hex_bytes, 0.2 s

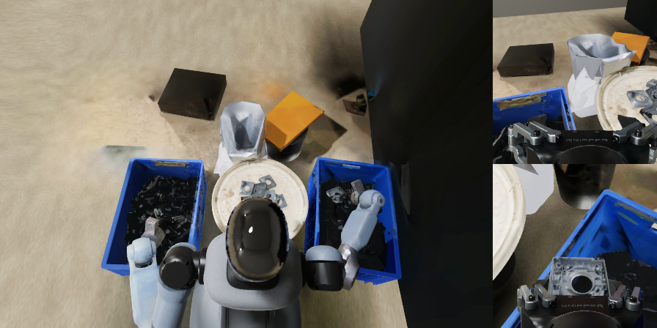R 522 1400 590, -20 87 46, 91 0 40, 82. L -289 1196 440, 23 57 79, 96 1 -29, 103. Camera 1471, 2 87 48, 100 -2 0

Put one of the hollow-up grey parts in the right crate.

7C186F7F88008008009CC800800800800800800000
